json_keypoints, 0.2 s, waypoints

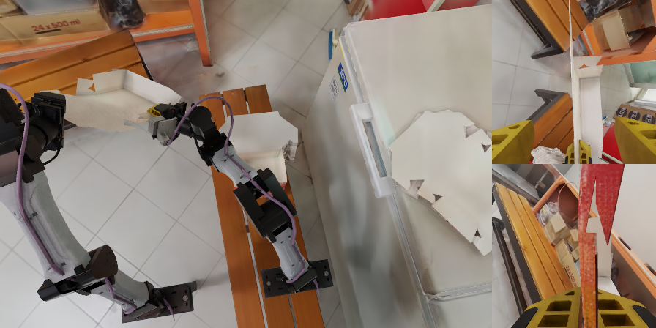R 515 131 417, 51 86 0, 59 -35 73, 2. L 457 304 572, 71 4 -70, 66 -39 64, 58. Camera 75 -68 1222, 29 -5 -96, -16 -99 0
{"right": {"points": [453.5, 27.7, 417.3, 508.3, 134.8, 409.0, 521.3, 127.1, 425.1]}, "left": {"points": [372.1, 299.6, 656.7, 482.9, 289.1, 597.3, 431.6, 319.4, 547.3]}}

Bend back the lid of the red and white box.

{"right": {"points": [454.1, 27.3, 415.5, 509.1, 134.1, 407.1, 521.8, 126.6, 422.8]}, "left": {"points": [396.6, 303.4, 634.3, 507.4, 290.3, 575.5, 456.8, 321.1, 524.8]}}
